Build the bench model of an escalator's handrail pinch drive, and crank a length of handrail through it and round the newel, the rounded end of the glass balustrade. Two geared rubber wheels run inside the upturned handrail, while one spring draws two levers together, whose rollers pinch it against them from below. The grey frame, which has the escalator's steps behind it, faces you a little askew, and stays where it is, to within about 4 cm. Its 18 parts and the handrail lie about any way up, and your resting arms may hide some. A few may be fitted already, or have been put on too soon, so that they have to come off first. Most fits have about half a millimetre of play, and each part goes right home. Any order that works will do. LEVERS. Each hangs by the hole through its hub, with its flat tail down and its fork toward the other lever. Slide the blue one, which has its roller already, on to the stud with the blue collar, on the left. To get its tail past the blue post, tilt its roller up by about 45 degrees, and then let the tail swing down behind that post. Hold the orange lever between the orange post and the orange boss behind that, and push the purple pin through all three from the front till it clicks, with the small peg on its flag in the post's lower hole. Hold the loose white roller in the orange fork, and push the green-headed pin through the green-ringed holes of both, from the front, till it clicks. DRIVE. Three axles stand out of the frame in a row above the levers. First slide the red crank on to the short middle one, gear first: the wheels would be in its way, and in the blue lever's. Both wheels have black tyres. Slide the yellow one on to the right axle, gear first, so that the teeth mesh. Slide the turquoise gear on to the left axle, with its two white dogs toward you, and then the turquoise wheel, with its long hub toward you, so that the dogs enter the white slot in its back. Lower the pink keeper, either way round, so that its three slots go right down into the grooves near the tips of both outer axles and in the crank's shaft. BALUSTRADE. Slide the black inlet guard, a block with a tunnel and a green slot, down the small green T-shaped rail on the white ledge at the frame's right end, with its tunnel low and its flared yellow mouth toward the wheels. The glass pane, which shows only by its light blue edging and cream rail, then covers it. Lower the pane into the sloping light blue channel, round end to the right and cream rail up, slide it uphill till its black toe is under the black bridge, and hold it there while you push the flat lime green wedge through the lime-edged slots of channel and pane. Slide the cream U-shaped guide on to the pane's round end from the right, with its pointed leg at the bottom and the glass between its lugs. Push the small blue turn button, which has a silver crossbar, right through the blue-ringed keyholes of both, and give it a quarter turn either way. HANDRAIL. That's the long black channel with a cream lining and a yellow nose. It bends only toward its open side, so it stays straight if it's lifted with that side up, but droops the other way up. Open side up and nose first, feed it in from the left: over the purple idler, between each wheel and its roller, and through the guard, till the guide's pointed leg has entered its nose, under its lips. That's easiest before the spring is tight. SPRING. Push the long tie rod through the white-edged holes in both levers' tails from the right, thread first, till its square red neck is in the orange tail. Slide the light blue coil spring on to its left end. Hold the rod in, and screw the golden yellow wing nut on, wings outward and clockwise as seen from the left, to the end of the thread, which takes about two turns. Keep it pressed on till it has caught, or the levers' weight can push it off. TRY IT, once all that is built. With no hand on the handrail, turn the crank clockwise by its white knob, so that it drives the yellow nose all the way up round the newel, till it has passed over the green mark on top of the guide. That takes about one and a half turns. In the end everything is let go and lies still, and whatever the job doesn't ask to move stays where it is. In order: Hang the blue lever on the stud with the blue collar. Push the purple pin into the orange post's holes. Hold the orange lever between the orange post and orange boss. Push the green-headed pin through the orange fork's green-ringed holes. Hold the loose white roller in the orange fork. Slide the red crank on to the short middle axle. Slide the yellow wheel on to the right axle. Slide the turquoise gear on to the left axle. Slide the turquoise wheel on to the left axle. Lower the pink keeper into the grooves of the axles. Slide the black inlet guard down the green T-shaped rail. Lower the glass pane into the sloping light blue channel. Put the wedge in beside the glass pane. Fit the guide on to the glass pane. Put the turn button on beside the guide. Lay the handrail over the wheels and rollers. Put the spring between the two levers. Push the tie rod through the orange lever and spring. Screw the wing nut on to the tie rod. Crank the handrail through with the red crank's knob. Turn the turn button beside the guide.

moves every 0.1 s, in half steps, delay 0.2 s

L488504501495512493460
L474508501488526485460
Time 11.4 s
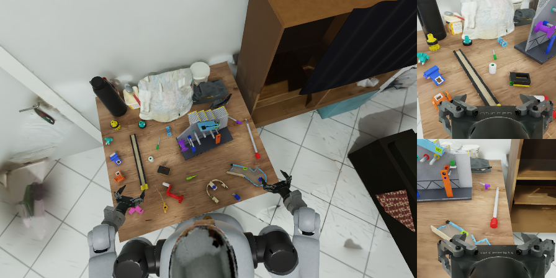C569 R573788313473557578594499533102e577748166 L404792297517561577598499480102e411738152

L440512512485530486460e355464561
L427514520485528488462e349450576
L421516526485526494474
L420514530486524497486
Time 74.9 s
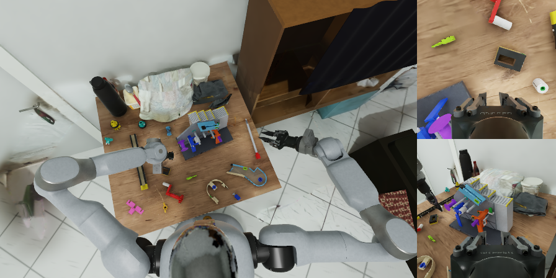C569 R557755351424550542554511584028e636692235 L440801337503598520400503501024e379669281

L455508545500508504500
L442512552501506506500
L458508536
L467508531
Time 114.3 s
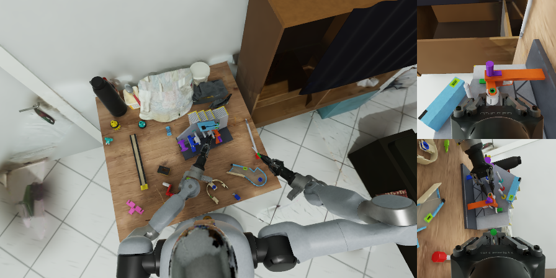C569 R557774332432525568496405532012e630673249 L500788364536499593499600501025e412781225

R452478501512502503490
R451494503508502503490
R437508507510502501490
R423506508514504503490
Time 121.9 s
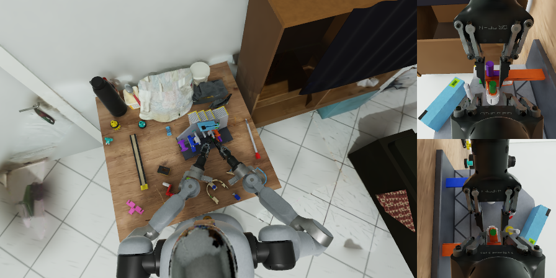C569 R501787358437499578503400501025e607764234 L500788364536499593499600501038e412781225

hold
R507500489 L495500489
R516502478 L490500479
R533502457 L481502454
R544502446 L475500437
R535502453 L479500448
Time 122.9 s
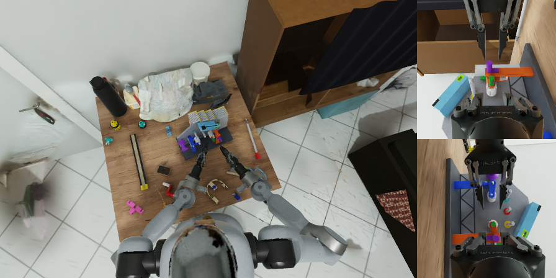C569 R512787347436502577502400504026e617753227 L493789350538501593499600499037e404777213

R570484503485492490500 L455498469482514498500
R568480507487492491500 L456494475482514498500
R566480507487494493500e536422506 L461498474480514498500
R568484507487496493500e530420505 L463500474480516498500
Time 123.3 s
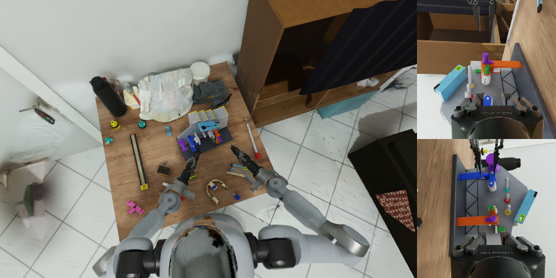C569 R527784347432513572496401514026e628734229 L482790342547513588500599485034e388767206

R565482509489498493500 L464500478482514498500
R565482509488500495500 L464504478482512500500
R567482509486502497500 L465506474480514500500
R567482509488502497500 L464504476480514500500
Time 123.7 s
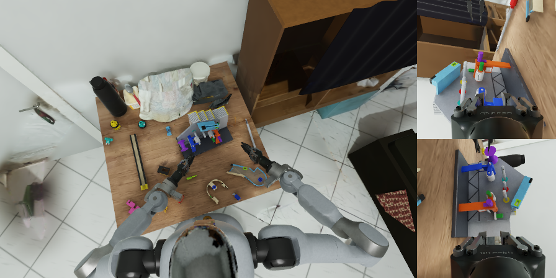C569 R539781349431521570493403523026e633720231 L476791337555523580500596472034e378758206

R566478507490508501500 L462506476478514500500
R568476505487516505500 L461508472476516497500
R548486499490512501500 L466506480482512500500
R517500492494502497500 L460512478480514502500
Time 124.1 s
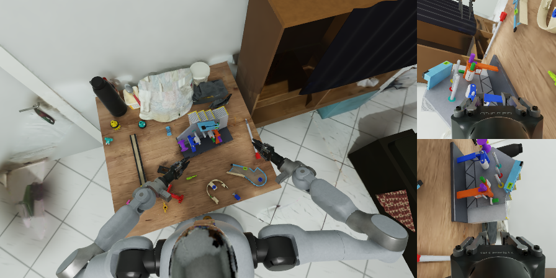C569 R553775352435526572497405531026e636700237 L469793331564534569498590457034e368746207

R501504492 L457516465472518499500
R498502496 L445518468468518501500e466438520
L447520466468516501500e474448521
L447520468468516501500
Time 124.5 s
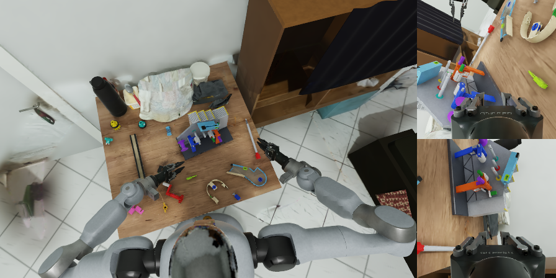C569 R557774351437528573498406534026e635688242 L463795324572545553493581441034e360734210

L449520466468516501500
L449520466468516503500
L452522463466516502500
L453520465468514501500
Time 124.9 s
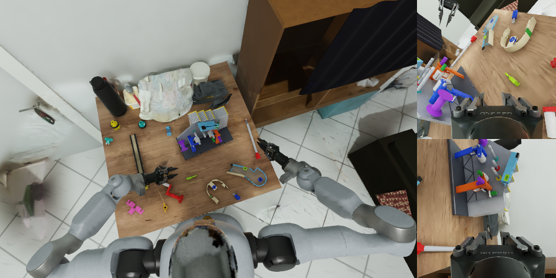C569 R557774351437528573498406534026e635688242 L454798315578554531485564425034e356725215

L453522465466512502500
L458522461466512502500
L462520464466512502500
L466522460466512502500
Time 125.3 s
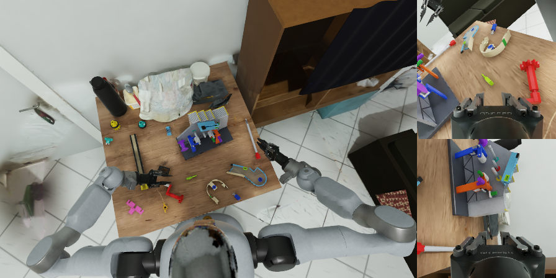C569 R557774351437528573498406535026e635687242 L445802305580560504474541412034e356726221

L472518465470510503500
L480514476480506502500
L490512481488504501500
L496512477490502501500
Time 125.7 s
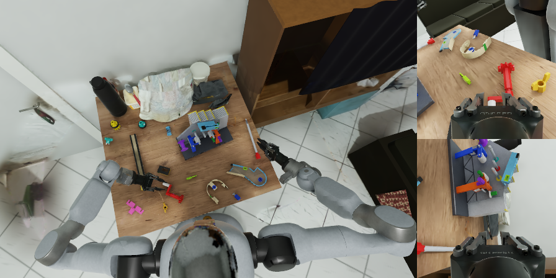C569 R557774351437528573498406535026e635687242 L439806297579560485466521408034e358731225

L500510478492502501500e493484509
L500508482492502499500e493480511
L498508486
L499508488496500502500
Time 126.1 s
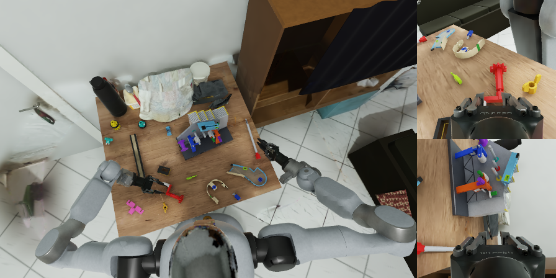C569 R557774351437528573498406535026e635687242 L439807293578559481465516408034e358730226

L499506488496502502500
L499506486
L499506490496502502500e495488508
L499506490e495484510
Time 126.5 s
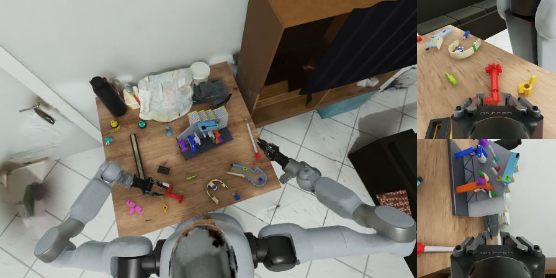C569 R557774351437528573498406535026e635687242 L440808290578559478464514408034e357729227

hold
hold
hold
hold
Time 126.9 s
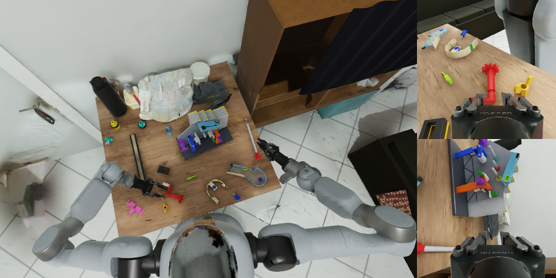C569 R557774351437528573498406535026e635687242 L440810289577559477463512408034e357728228

L514508498
L527516495
L531520491498500502500
L519514492
L515510494
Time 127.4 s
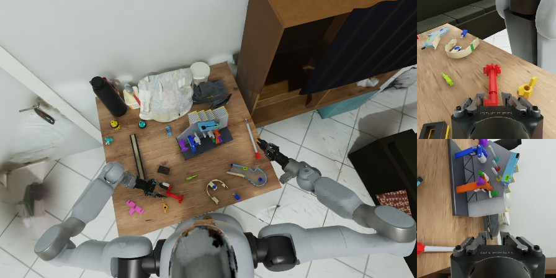C569 R557774351437528573498406535026e635687242 L443811289577559477463512408034e357729228

L513512495e499496508
L515512494e499496508
L509508495
L508508497
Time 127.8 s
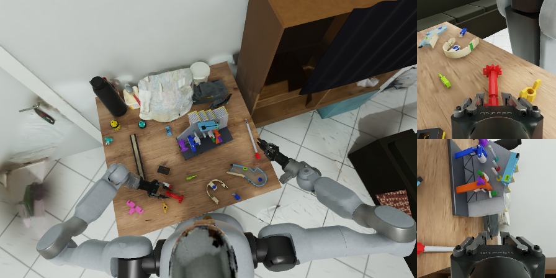C569 R557774351437528573498406535026e635687242 L446813288577559477464511408034e358730229

L506506497
L509508495
L509510495
L509508495
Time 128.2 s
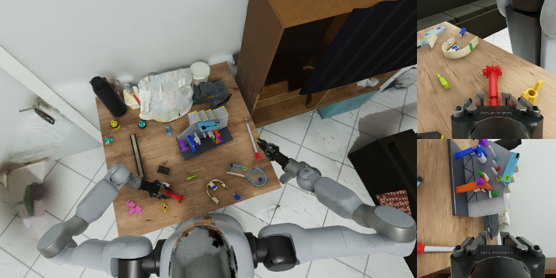C569 R557774351437528573498406535026e635687242 L447814287577559477463511408034e358730230

L504504496500500500466
L500502498500500500466
L500502498500500500477
L498502498500500500483
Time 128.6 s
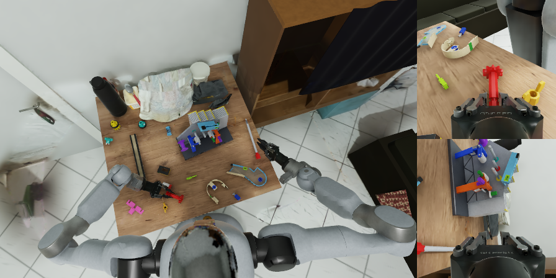C569 R557774351437528573498406535026e635687242 L449815287577559477464511408020e358731230

L498502498498500500483
L498502500498500500483
Le497494506
Le497492506
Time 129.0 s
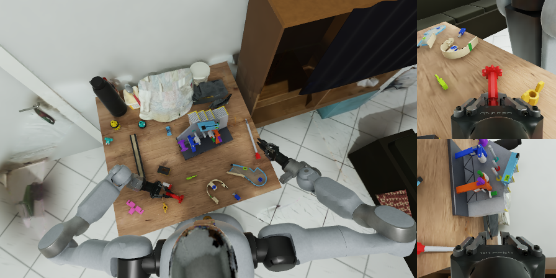C569 R557774351437528573498406535026e635687242 L449815286577559476463511408018e358731230

hold
hold
hold
hold
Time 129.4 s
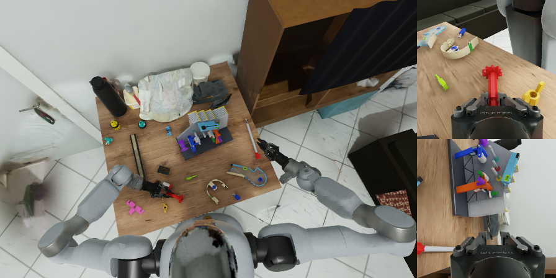C569 R557774351437528572498406535026e635687242 L449815287577559476463511408018e358730230

hold
L500486500
L500472500
L510428505500498498490
L519392512499496494490
L526390519491488487490
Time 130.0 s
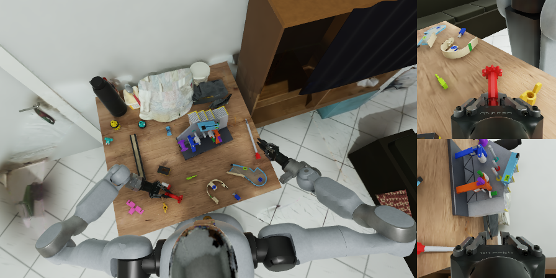C569 R557774351437528572498406535026e635687242 L448812286577559476464509407018e357728230

L534408522482482480490
L532430522480478480490
L529440525480476480490
L530448523478478480490
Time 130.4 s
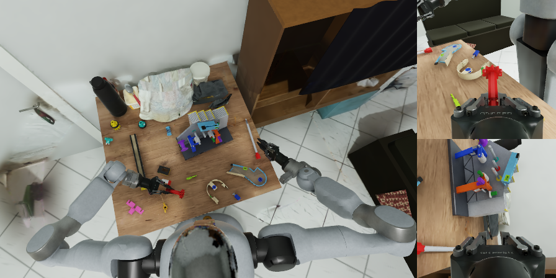C569 R557774351437528572498406535026e635687242 L453793290585549480475503403018e355722229

L532454524478478478490
L531456525480476478490
L532460524478476480490
L532460524478476480490
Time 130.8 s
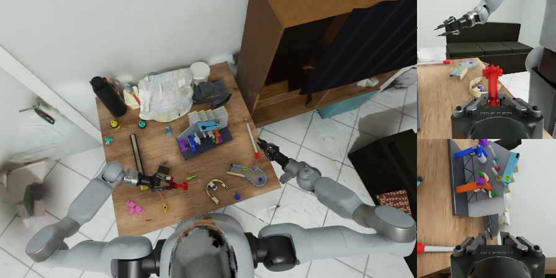C569 R557774351437528572498406535026e635687242 L458783295594533489492489401018e355721228

L533460526480478480490
L534464524478478480490
L536464524478476478490
L538468522478478478490
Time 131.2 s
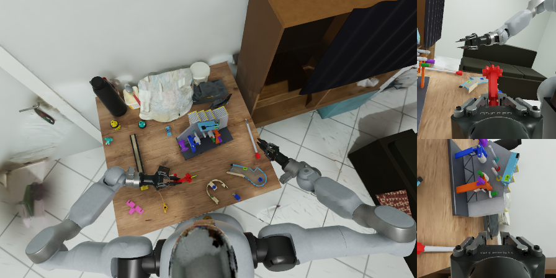C569 R557774351437528572498406535026e635687242 L464777301598519501507473404018e355722227

L538470522478478478490
L538470524478478478490
L538472522478478478490
L538474524478478478490
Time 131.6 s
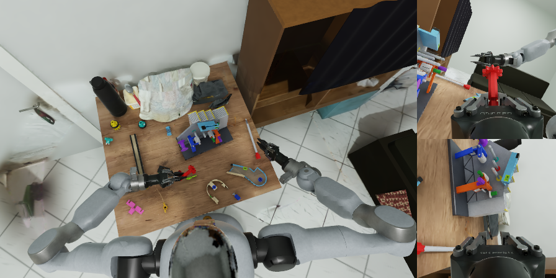C569 R557774351437528572498406535026e635687242 L471771307598505519519454413018e355724225

L538474522478476478490
L538476524478476478490
L538476522478478478490e516542482
L538478524478478478490e520548480
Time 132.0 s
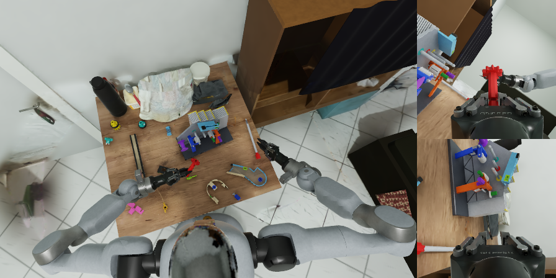C569 R557774351437528572498406535026e635687242 L477768313593495536526438426018e357729223

L535478528478476476490
L533480528480476476490
L533484526478478478490
L533486526478478478490
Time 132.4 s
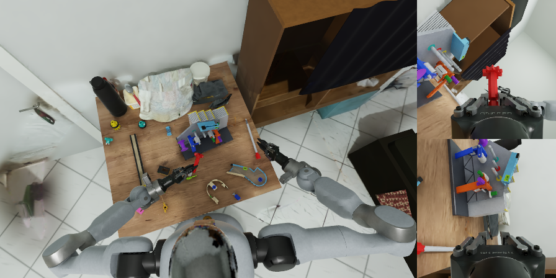C569 R557774351437528572498406535026e635687242 L483766319585490551527425440018e361737220

L533484526478476478490
L531490525478476476490
L530490523478478476490
L527498525476476477490
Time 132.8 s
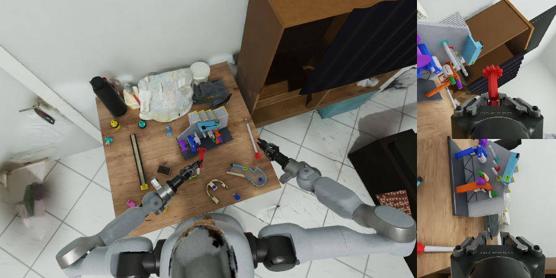C569 R557774351437528572498406535026e635687242 L488765325574488567524413457018e367747217

L527496527478476478490
L529500525478476476490
L525504529478476478490e577566476
L523510529478478478490
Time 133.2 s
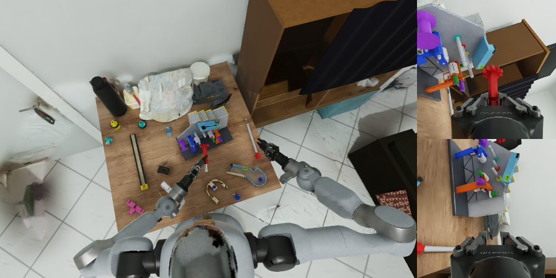C569 R557774351437528572498406535026e635687242 L494767331557490582515404478018e380761213

L517512532478476478490
L510510521487484487490
L506510515493494491490
L498514520496494496490
